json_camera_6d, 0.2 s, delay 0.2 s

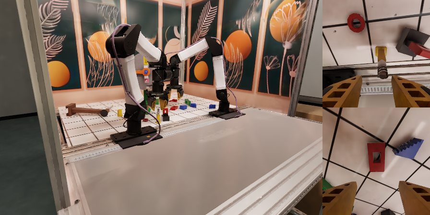R 84 -62 1175, -1 96 26, 90 12 -42, 59. L -19 5 909, -1 97 23, 88 -9 46, 40. Camera 328, 0 -96 -26
{"right": {"position": [0.084, -0.062, 1.175], "rotation": [0.441, -0.233, 0.867, 0.897, 0.121, -0.424], "gripper": 0.059}, "left": {"position": [-0.019, 0.005, 0.909], "rotation": [-0.469, -0.209, 0.858, 0.883, -0.095, 0.460], "gripper": 0.040}}

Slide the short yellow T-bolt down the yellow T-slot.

{"right": {"position": [0.084, -0.062, 1.175], "rotation": [0.442, -0.233, 0.866, 0.897, 0.122, -0.425], "gripper": 0.060}, "left": {"position": [-0.015, 0.017, 0.923], "rotation": [-0.461, -0.224, 0.858, 0.887, -0.117, 0.446], "gripper": 0.040}}
